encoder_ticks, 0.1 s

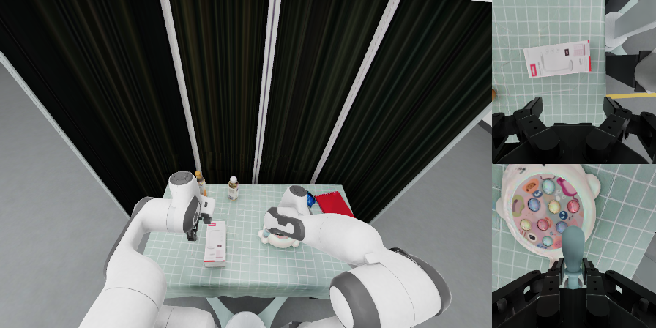R joints 14 -4 1 -147 11 143 37, 422 -116 144, -3 11 -99, -97 -26 0, 24. L joints -1 -40 0 -153 0 112 45, 331 247 302, -1 -1 -100, -100 1 1, 85. Camera -43 52 1108, 69 1 -73, 5 -100 3
2210,2000,2063,371,2172,3671,2469,24,2042,1595,2052,310,2046,3322,2563,85

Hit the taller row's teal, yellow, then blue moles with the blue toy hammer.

2243,1977,2078,345,2280,3673,2429,0,2042,1595,2052,310,2046,3322,2563,85
